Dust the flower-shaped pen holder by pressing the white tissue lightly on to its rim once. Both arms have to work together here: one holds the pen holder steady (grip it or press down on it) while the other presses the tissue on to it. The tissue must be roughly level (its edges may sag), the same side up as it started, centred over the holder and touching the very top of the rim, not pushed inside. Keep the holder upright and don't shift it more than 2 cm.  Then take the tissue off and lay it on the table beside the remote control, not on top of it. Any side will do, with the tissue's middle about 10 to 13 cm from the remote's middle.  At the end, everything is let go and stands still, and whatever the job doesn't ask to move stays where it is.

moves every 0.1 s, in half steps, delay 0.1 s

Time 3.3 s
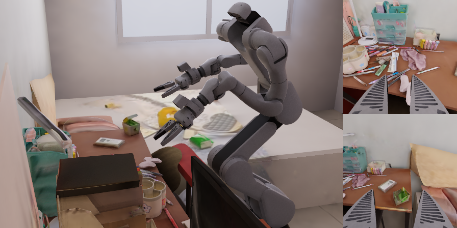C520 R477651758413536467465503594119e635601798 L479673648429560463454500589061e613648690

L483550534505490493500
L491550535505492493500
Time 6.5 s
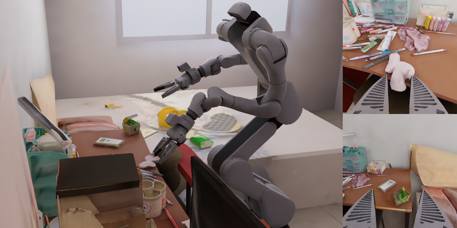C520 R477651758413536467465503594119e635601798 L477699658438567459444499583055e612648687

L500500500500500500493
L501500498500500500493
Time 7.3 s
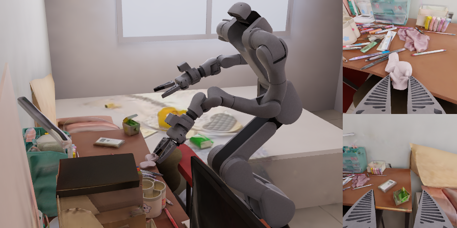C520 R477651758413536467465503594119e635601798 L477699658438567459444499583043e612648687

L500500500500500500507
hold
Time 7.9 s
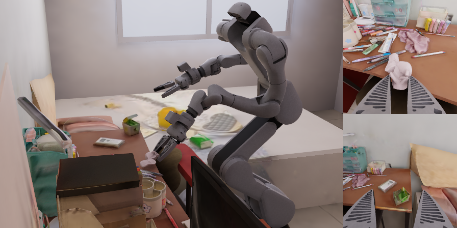C520 R477651758413536467465503594119e635601798 L478693658438567459444499583043e611648688

L497454503
L496484505
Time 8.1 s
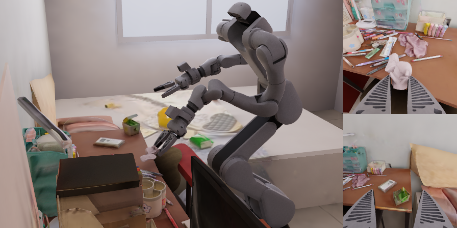C520 R477651758413536467465503594119e635601798 L478688658438567459444499583043e610648689

L499500504
hold
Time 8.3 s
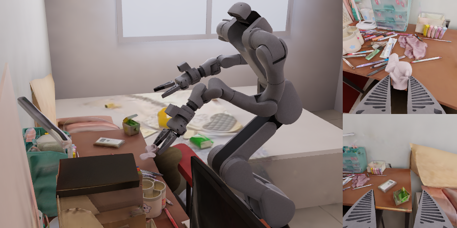C520 R477651758413536467465503594119e635601798 L478687658438567459444499583043e609648689

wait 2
R502504471500494500486 L499476485495508502500
R504506442500488500486 L500452466488516504500
R503506452502492501495 L502460465488512504500
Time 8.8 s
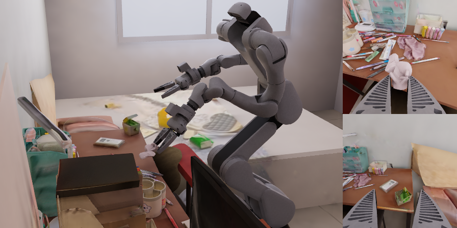C520 R478652752414536463462503592104e634603799 L477683655435565460449501586043e610649686

R501506451503492499487 L502464460488512504500
R502510437503488499487 L502460449486516503500
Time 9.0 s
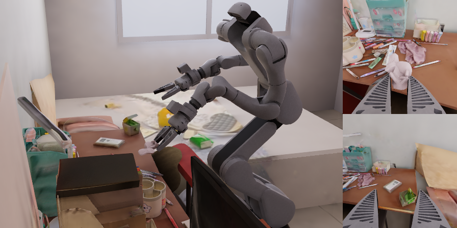C520 R479653748415537462460502591097e633605800 L477680652432562461452503588043e612649680

R501504428502486501495 L501452441483518505500
R499502455500492500500 L501468462489510502500
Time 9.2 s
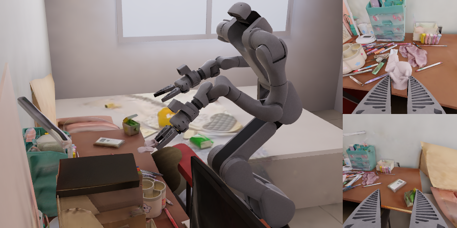C520 R479653740417537458455502589090e631608801 L477675646429559462458507590043e613649674

R499504455500492500486 L502476460491512497500
R502508437502488501486 L501474445490518492500e490488411
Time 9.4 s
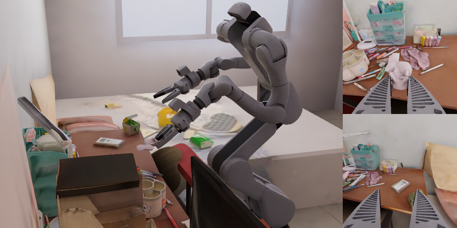C520 R479654736419537456453502588082e629611802 L478674643428559463461510592043e613648667

R502508426502486501494 L501464432488520491500
R499504455502492501500 L501472451489512496500
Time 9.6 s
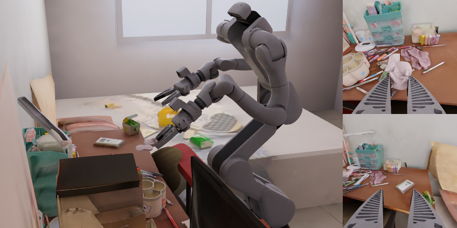C520 R480654731420538453450502586075e627614802 L478672639427560466467512594043e613647660

R499504457502492501486 L504476437488512491500e501446377
R503508439502488501486 L503480429490518488500
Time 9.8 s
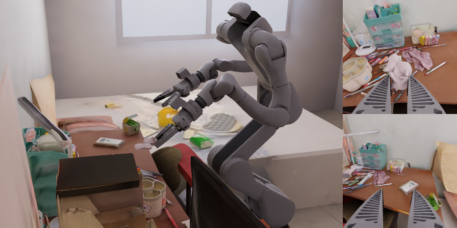C520 R480655725422538450446502584067e624618803 L478669635427561469473515595043e613641645

R501506428502486501494 L503476410486520486500e503404358
R499504455502492501500 L502482437488510491500
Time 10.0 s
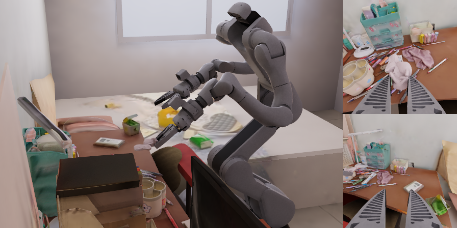C520 R480656719424538447443502582060e622621802 L478668629427563472479518596043e613636636

R498502454502492501487 L501488445490510492500
R504508437503488499487 L502490437491516488500e517398414
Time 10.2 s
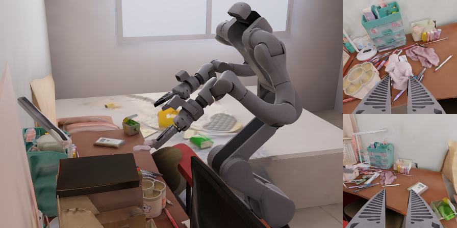C520 R481656713426539445440501580053e618625802 L478666623428564474485522596043e614627625

R501506428502486501494 L504486420490520488500e523364404
R497502456499490502500 L502486441492510493500
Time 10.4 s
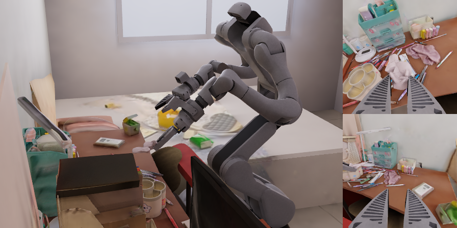C520 R481657708429539442437501578046e615628801 L478665618429566477491524597043e615620620

R497502456502492501486 L507494445491510490500
R501506439502488501486 L505494440491518488500e512372451
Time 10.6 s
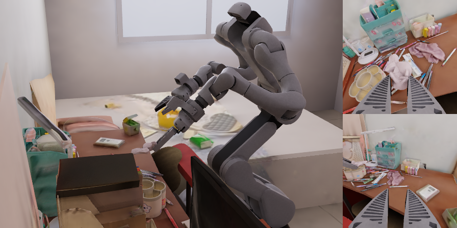C520 R482658702431540439434501575038e611632799 L479665613430569479498526596043e616607613

R499506427502486501495 L503484418487518489500e510354455
R499504455502492501500 L505494444491512490500
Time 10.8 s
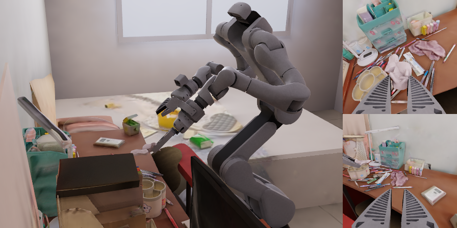C520 R483659695434540436430501572031e607635797 L479663605431570482505530595043e617596609

R498502454502492501487 L507498447493512491500
R501508439500488500486 L505496436491516488500
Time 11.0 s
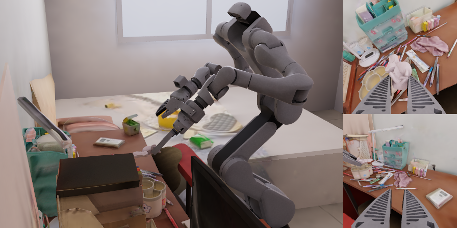C520 R483659691436540435429501570024e603638795 L479662601433572483510531594043e617587607

R499506427500486500494 L507498424490518486500
R499502455502492501500 L503498450493512491500e494484498
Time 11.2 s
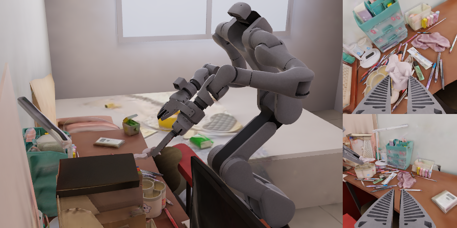C520 R483660685439540432426501567016e600640794 L479662596434574485516533593043e616582606

R498500454502492501490 L503502450496506494500e496508499
R501506439502490501490 L500500442500506496500
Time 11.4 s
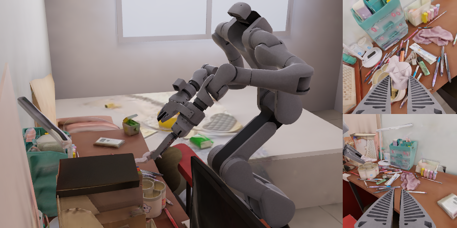C520 R483661680441541430424501565009e595642790 L480663590437576487521534592043e615579606

R502504426500488500500 L499498423498506495500
R498502454500492500505 L500496449e492502497
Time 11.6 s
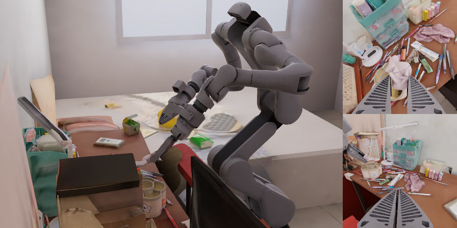C520 R484662672444541428421501561002e592644788 L481665583439578488525533591043e614578606

R498502454502490501500 L495490445e494522498
R504506437502488501500 L500510442501500498500
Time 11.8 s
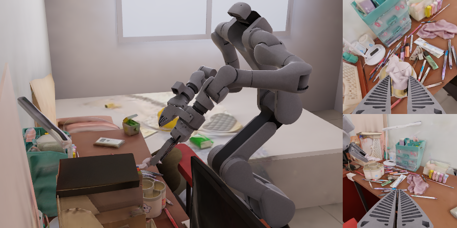C520 R484662668447542427419500559002e588646785 L481664578439578488525534591043e613578605

R504504427500486500500 L499512427501500496500
R501502451500492500500 L492492446e486522497
